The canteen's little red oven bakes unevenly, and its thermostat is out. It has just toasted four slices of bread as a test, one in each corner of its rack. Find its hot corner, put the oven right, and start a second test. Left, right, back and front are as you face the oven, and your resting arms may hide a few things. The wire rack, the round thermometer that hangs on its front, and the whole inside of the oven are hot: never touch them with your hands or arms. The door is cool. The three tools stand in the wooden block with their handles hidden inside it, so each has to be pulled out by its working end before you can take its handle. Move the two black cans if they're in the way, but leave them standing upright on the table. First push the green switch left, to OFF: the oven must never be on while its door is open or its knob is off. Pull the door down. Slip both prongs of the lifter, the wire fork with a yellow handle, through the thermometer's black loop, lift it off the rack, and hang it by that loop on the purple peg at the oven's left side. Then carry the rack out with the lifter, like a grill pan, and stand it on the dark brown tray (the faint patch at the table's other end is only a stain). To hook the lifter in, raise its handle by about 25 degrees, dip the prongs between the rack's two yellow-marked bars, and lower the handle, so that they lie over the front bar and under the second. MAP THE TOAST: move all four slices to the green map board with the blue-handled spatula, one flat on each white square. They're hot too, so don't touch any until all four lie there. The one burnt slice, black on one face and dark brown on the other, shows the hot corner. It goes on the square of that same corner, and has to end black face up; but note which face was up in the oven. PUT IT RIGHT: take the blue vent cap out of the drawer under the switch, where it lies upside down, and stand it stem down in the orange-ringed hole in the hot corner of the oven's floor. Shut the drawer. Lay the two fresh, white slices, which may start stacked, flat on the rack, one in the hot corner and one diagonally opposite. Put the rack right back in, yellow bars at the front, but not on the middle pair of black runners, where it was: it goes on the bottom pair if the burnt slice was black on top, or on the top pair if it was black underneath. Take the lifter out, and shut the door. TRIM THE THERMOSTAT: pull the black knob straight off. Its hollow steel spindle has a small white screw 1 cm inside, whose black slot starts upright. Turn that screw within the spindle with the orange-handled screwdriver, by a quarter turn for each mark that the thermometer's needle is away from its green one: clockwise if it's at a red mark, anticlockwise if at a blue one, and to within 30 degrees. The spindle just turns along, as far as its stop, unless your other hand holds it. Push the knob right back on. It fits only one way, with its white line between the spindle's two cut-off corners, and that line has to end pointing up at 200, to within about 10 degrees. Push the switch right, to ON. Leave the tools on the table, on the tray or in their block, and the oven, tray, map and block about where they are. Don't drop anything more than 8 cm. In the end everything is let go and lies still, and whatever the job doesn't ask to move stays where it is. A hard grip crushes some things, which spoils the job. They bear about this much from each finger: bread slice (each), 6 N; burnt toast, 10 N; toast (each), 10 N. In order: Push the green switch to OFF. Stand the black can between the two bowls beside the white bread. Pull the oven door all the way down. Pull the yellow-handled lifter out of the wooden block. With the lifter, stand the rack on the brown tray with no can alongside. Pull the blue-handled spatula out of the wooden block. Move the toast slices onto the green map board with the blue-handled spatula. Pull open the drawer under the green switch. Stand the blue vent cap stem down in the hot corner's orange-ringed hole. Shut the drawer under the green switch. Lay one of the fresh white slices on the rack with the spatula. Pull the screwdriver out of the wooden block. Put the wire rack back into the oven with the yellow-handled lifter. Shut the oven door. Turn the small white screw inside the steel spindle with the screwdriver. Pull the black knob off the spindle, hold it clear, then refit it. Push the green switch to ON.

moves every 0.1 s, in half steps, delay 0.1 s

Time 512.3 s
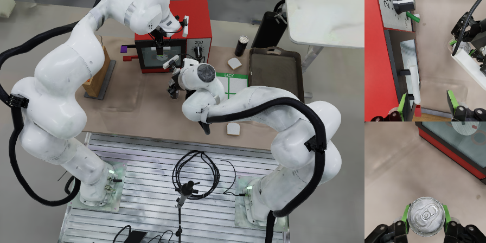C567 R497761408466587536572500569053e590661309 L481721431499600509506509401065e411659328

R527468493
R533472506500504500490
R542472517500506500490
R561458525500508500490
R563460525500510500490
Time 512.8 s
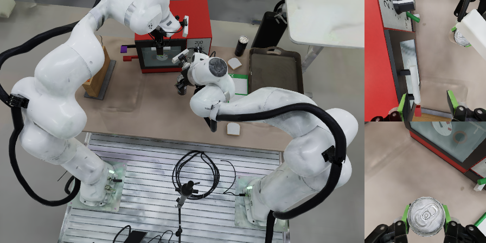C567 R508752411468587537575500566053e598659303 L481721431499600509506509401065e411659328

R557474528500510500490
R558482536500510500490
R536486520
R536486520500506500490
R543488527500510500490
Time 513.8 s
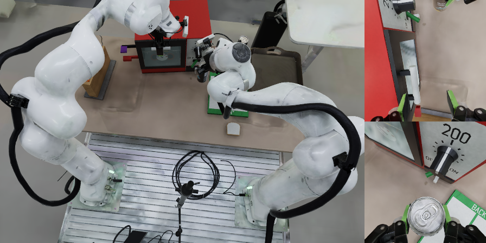C567 R532747426475587543586500551053e603658301 L481723431499600509506509401065e411659328

R538496532500508500490 L502520504
R523500528500506500490 L500518504
R532502537500508500490 L501524506
R555504556500514500490 L501536508
R532500537500508500490 L501524506
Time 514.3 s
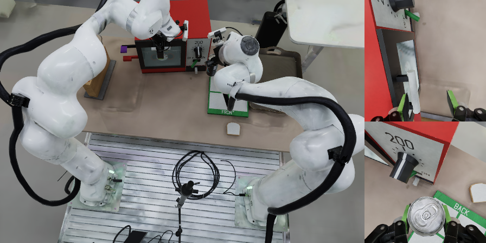C567 R545748436480587545591500542053e602659305 L481730432499600509506509401065e411659329

R520502532500506500490 L500520504
R527506543500508502490 L500524504
R547512563502512500490 L501536508
R525506542 L501524506
R512506537500504500490 L500512486508498501500
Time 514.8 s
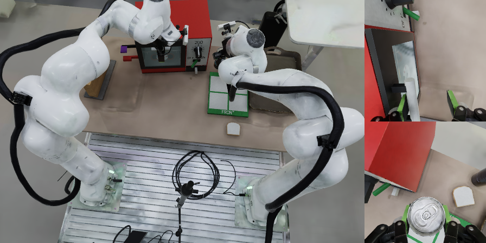C567 R553751447483587547593499536053e600660312 L482737433499600509506509401065e411659328

R519506548500506502490 L500508466516498500500
R534516573500510500490 L503516451520500502500
R517510546 L500512466510500501500
R503506542500502500490 L501514472512500503500
R505506550500504502490 L501518470516500502500
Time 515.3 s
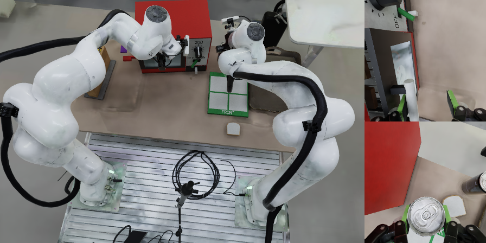C567 R557753458485587547595500531053e596664322 L482739426498598521507521402065e406657320

R516516575500506500490 L503524451522500502500
R507512549 L502518464512500501500
R495506543 L501516476512500501500
R492504551 L501518474516500502500
R494516575 L502528460520500502500
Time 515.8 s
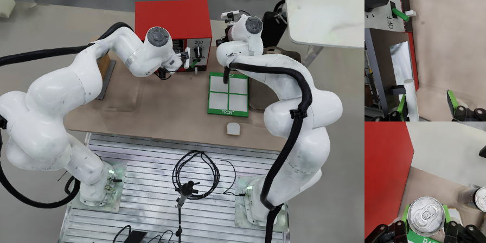C567 R559757472487587548596500528052e592669331 L482743418497593536507536407065e402657313

R496512551 L503520470512500501500
R490514539 L500486486
R488522542 L501460490
R490526541 L498464486
R496534523 L500466482
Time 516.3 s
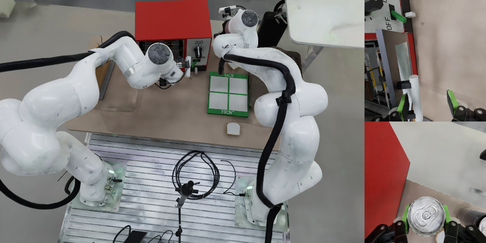C567 R557765484487587547596499528052e589677341 L483740412497591541507541409065e399657307

R496528500 L500466484
R498524498 L500462500
R500518502 L496472523
R498504502 L496486541
R498504500 L500486540
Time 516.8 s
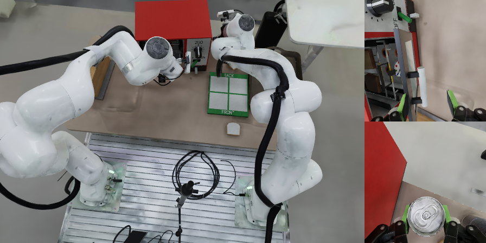C567 R557770484487587547596500528053e587680345 L482733414497591541507541409065e398657306

R498504500500500500522 L501512530
R498504500500500500522 L499544526
R500504500500500500522 L501558494
R498500500500500500515 L504546459
R498498500502500500505 L502524447
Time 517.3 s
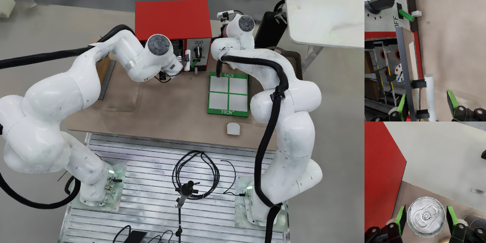C567 R557771485487587548596500528075e587680345 L483741415497591540506540409065e400657309

L502532447
L503544453
L503546451
R503484492 L501548456
R504472485 L502550462
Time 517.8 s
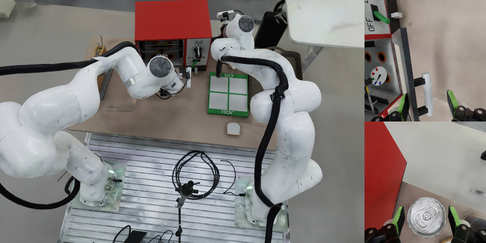C567 R557771484487587548596499528074e587680344 L484750404497591540506540409065e398658304

R504470483 L502552462
R506464479 L502556464
R508458477 L501556470
R507452475 L501558470
R506462479 L502558478
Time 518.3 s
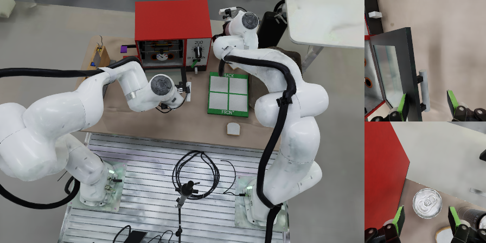C567 R558759479486587548596500528074e589674338 L484765394497592540506540409065e399658304

R505480487 L502552486
R503488492 L503550488
R503488494 L501536492
R502494496 L502526496
L502522498
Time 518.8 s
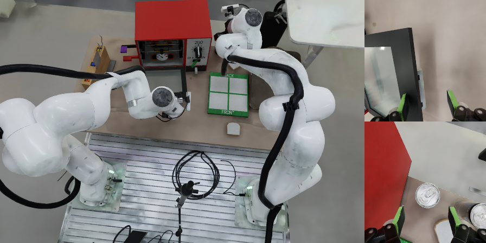C567 R559755477486587548596500528074e591671335 L484775391497591541506541409065e403657307

L502526496
L500520498
L500516498
L500510500
L500512500
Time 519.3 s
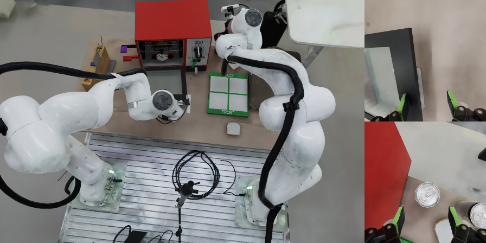C567 R559755477487587548596499528074e591671335 L484779390497591540506541409065e404657308

L500512500
L500514500
L500514500
L500508502
L500504502
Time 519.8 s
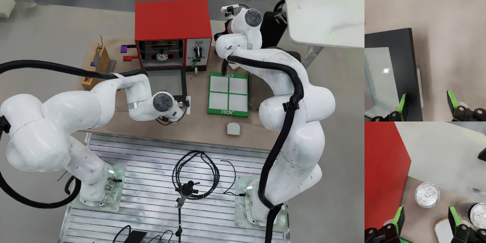C567 R559755477487587548596499528074e591671335 L484781390497591540506541409065e405657309

hold
hold
L500472500
L498442500
L478428486498502502506
L460440470494504505506
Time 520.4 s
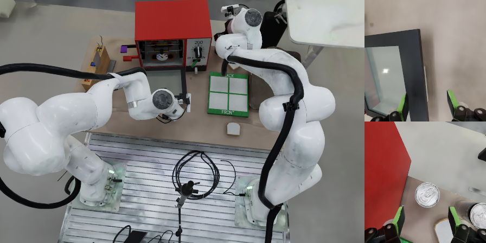C567 R559755477487587548596499528074e591671335 L483772390497591541506541409066e401658305

L452452465492504505505
L472468479
L464474488494502505500
L451476491493502507500
L435460491493504507500
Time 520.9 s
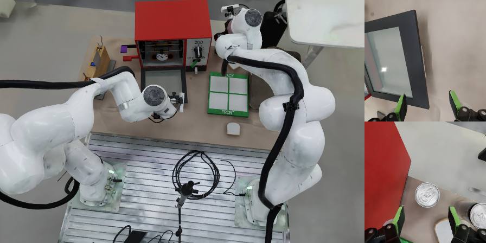C567 R559755477487587548596499528074e591671335 L474765385494593537503537407071e390660295

L458468488496504502500
L462478500494502503500
L453476513492504505500
L436460521490504505500
L457470509494502503500
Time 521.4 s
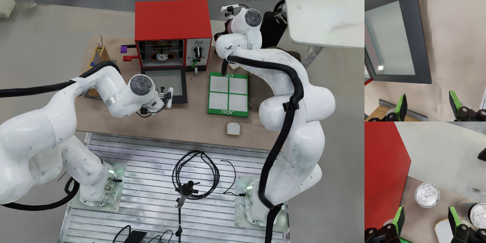C567 R559755477487587548596499528074e591671335 L459755387491594533498533405071e380664289

L463478514494502503500
L458476523494504503500
L439464535492504503500
L458474521496504502500
L464480522496502502500
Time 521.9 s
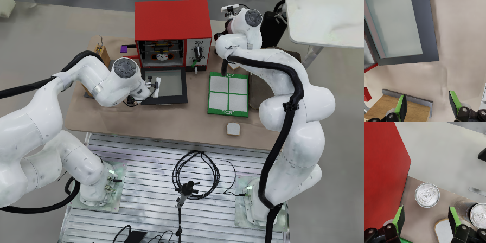C567 R559755477487587548596499528074e591671335 L448748393489595528496528404071e376666286

L459478531494502503500
L442468543492504503500
L465478526494504503500
L469482526494502503500
L460480535494502503500
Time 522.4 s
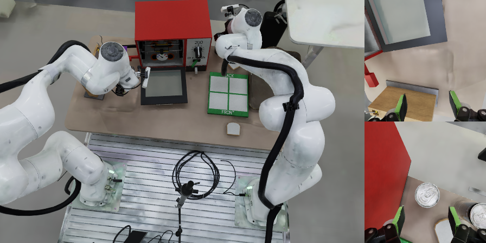C567 R559755477487587548596499528074e591671335 L438743400488596525493524403071e376666287

L445470548494504501500
L465480528496504500500
L469484526494502501500
L460482535492504503500
L445474550492504501500
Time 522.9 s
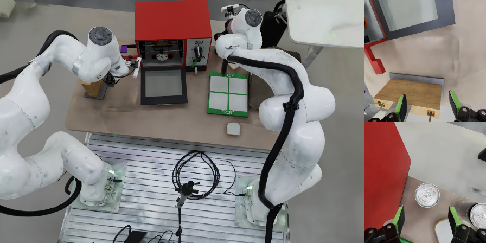C567 R559755477487587548596499528074e591671335 L427738409487597521491520402071e378664290

L465482532
L469486528494502501500
L460484535492504501500
L443478551492504499500
L466484534494504499500
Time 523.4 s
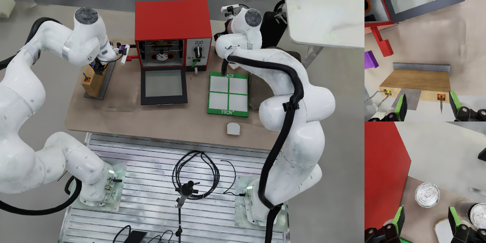C567 R559755477487587548596499528074e591671335 L415733420488598516489515402071e381662297

L471488527494504497500
L462488534492504497500
L445484548489504495500
L465490532494504497500
L469494528493504495500
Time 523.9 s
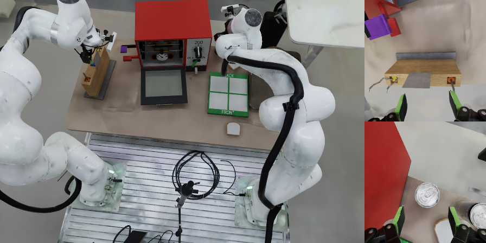C567 R559755477487587548596499528074e591671335 L404730429490599511487510401071e384659305

L462498524491504493500
L451496534489504493500
L469496526491504495500
L484498516494504497500
L481500510495504494500
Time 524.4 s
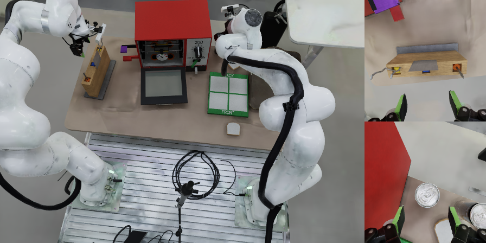C567 R559755477487587548596499528074e591671335 L395730435494600505484504401071e387658313

L483502508495502494500
L487504506495502494500
L490504505495502494500
L490502505495502494500
L489502505496504496500
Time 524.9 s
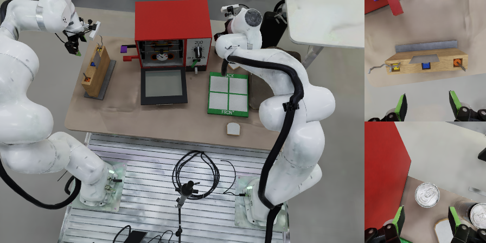C567 R559755477487587548596499528074e591671335 L391731437498600502483501401071e388658316

L490502505496504496500
L494502503
hold
hold
L504498500
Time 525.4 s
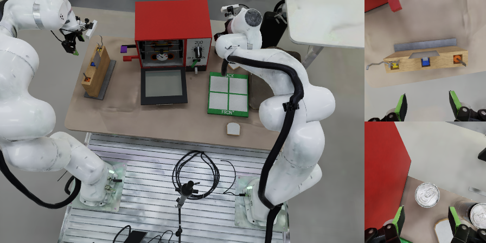C567 R559755477487587548596499528074e591671335 L389731438499600500482500402071e388658318

L504498500
hold
hold
hold
L517502522
L535504542
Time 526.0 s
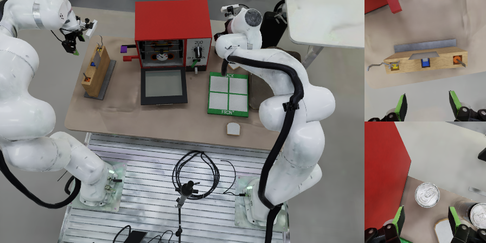C567 R559755477487587548596499528074e591671335 L390731438500600500482500402071e390658321

L547506559
L545506559
L541502558
L524500534
L526512531
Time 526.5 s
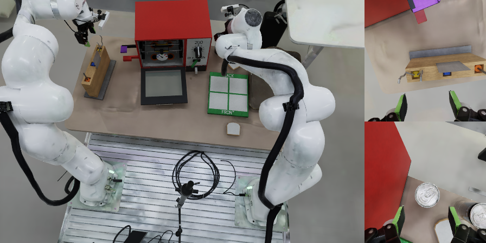C567 R559755477487587548596499528074e591671335 L401733452499600500481500402071e399659333

L526518533
L526522539
L515532523
L502530504
L496530496
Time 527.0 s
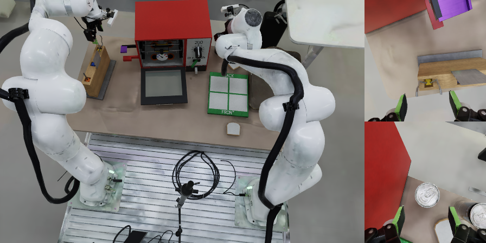C567 R559755477487587548596499528074e591671335 L406739458499600499482499402071e405661339

L500526500
L502520500
L500518500
L500518500
L500516502
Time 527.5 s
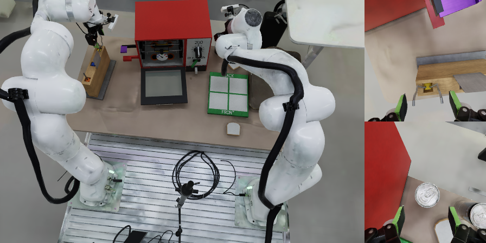C567 R559755477487587548596499528074e591671335 L406744458500600500482500402071e405661339

L500516502
L500514502
L500508500502498498460
L500504500502498498460
L500502498500500500460
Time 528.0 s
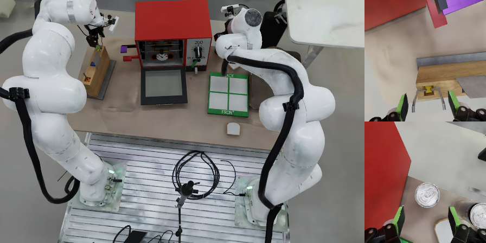C567 R559755477487587548596499528074e591671335 L406747458500600500482500402058e405661340

L500500498500500500460
L500500500500500500460
L498500500500500500460
L500500500500500500460
hold
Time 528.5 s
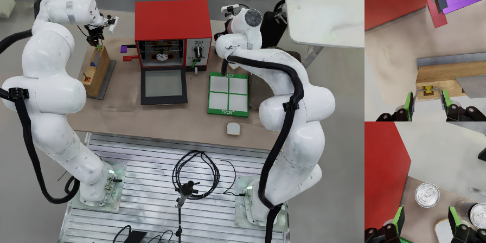C567 R559755477487587548596499528074e592670333 L406747458500600500482500402049e405661339

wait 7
R499486474500492504476 L500470500
R499472450503482506476 L500440500
R496460430503476510480 L498420498
R494464430505476510490 L498424496
R491472437505476510500 L500432500
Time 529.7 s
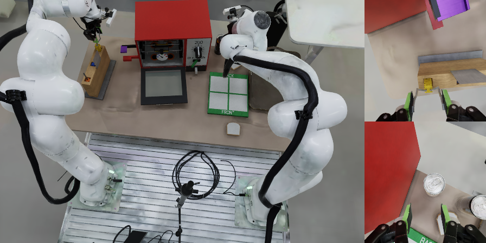C567 R558748466476585547591503541050e596666325 L406733458501600500482501402049e404661338

R495482458505486506500 L500452500
R491478457507486507500 L498452500
R480476448509482509500 L498444500
R477470434509480511500 L500424500
R491478453507488507500 L500448500
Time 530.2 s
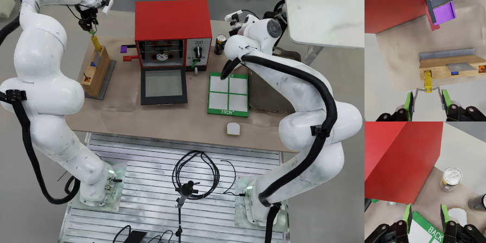C567 R554742453463580547583506556050e600661314 L406717458500600501482501402049e404661339

R483482458507486507500 L502462502
R474482451509482509500 L508458503
R467470435511480513500 L510438501
R483478456507488509500 L506458499
R482484462507490509500 L502478502
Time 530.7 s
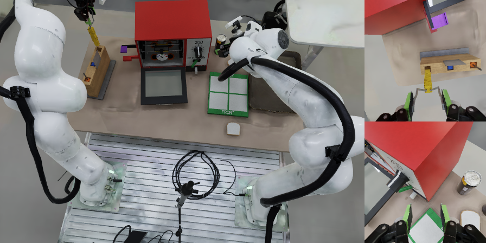C567 R548735441450573547574508566050e604658302 L407705457500600500482500402049e405662341

R471484455511486509500 L504482502
R461472436514482515500 L504470500
R481480456509490509500 L504480500
R482486464509490509500 L500496502500470500490
R467484457511486509500 L500502502500440500490
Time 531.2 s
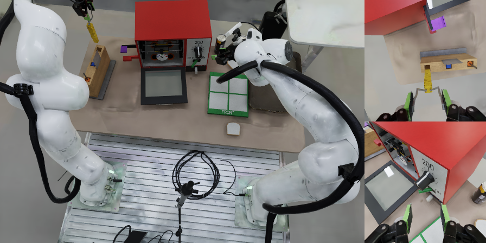C567 R542731431440565546566508575050e608657293 L407702457500600500491500400049e406662343

R455474439514484515500 L502500502500430500490
R477482458507490509500 L504500502500458500490
R478486464507490507500 L502500502500458500490
R467482459509486509500 L500500502500438500490
R453472443513484513500 L502498502500430498490
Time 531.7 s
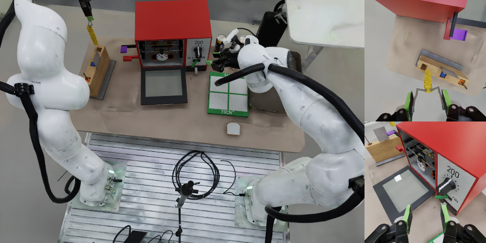C567 R532725420428555543555507583050e612658287 L407702457499600500544500410049e406662343

R478486460509492509500 L504498502500458498490
R476488466507492507500 L502500502500456500490
R467482459507486509500 L500500500500438500490
R453472443509482511500 L504500500500430500490
R478482462507490507500 L502500502500458500490
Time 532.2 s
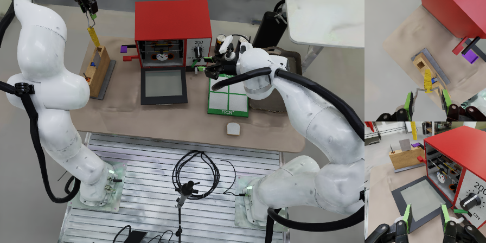C567 R522719408419545537544504590050e616659282 L407702458500600500584500446049e406662343

R476484466507490505500 L502500500500458500490
R467480459507486505500 L500500500500438500490
R456470445507484507500 L502500500500428500490
R478484464505490506500 L502500502500458500490
R481488470504490504500 L500500500500442500490
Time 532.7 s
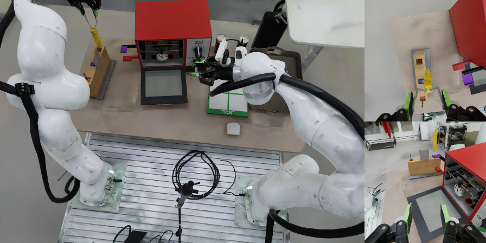C567 R514713398413539530533501594050e619660278 L408702458500600500599500490049e406662343

R476484466504488504500 L500500500500406502490
R481482472502492502500 L513500476494432497490
R497494488 L525502453489470489490
R506506501 L529500436484484482490
R502506500 L529500434484486480490
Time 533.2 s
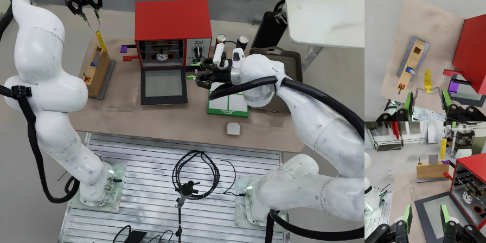C567 R511711393411537526528500596050e620660276 L411702450507599493593496537049e405661340

L530502444486488483490
L530502446486488485490
L534502440486486483490
L530502444486488483490
L530502444486488483490
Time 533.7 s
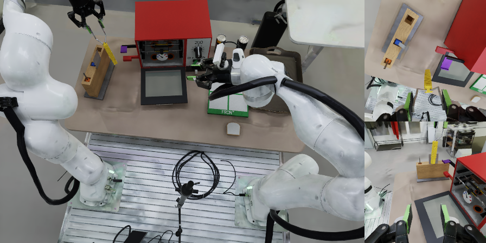C567 R511711393411538526528500596050e620660276 L419702435523596482587488549049e399659332

L534502442484486482490
L535502448486486483490
L535500448486486483490
L540500447484484482490
L537502456486488483490
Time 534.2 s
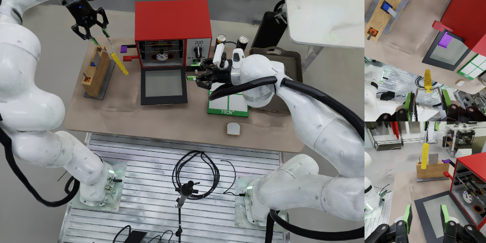C567 R511711393411538526528500596050e620660276 L428702421540588472577484562049e392658323

L538502458488486483490
L545502455484484482490
L542502459486488483490
L540502465488486483490
L552500462486482481490
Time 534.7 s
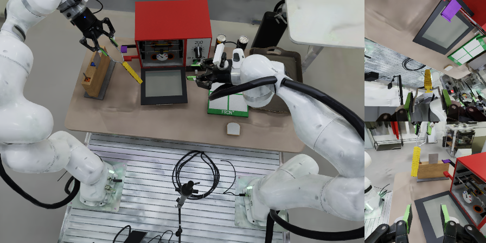C567 R511711393411538526528500596050e620660276 L437702411555577468567483572049e387658315

L544502465488486483490
L546504475486486483490
L556500478484484482490
L554504478486488485490
L551504484488486485490
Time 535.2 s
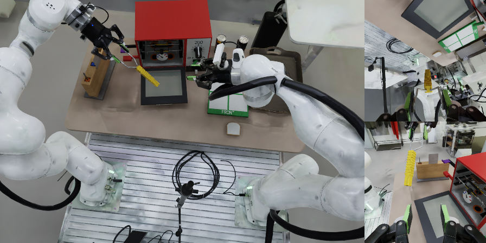C567 R511711393411538526528500596050e620660276 L451703403569564467554484582049e383659308

L559498489486482483490
L561504489488484483490
L560508497488486485490
L561506507486486483490
L573512508486486483490
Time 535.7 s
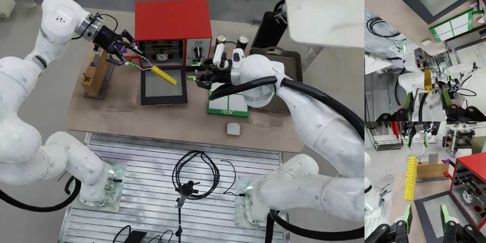C567 R511711393411538526528500596050e620660276 L465703401581550470541488591049e382660305

L570520510486488485490
L554518512487488487490
L542518512489490489490
L537514510491492491490
L529510507493496493490
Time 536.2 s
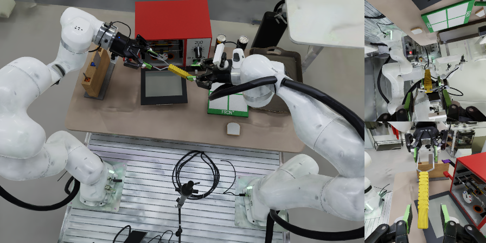C567 R511711393411538526528500596050e620660276 L479708403588538473531495595049e384659309

L518514502493496493490
L510514497495498494490
L505512493495498494490
L506508495497498494490
L506510495497496494490
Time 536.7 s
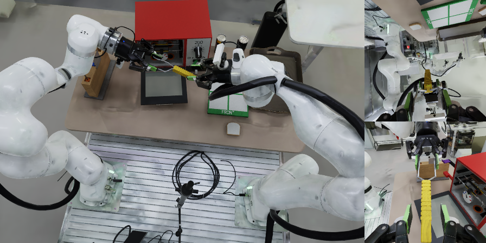C567 R511711393411538526528500596050e620660276 L482712403590533473529499596049e385659310

L506512495496496496490
L506508495
L504504500
L502500502
hold
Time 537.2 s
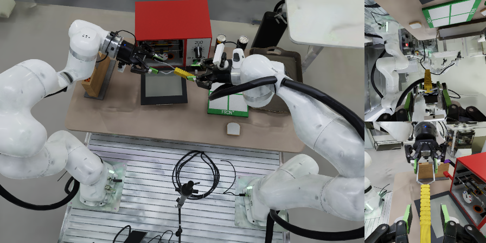C567 R511711393411538526528500596050e620660277 L483714402591532473528500596049e385659310

hold
R482506502500500502500
R464514506
R469512507500498502500
R475508509
R483502506
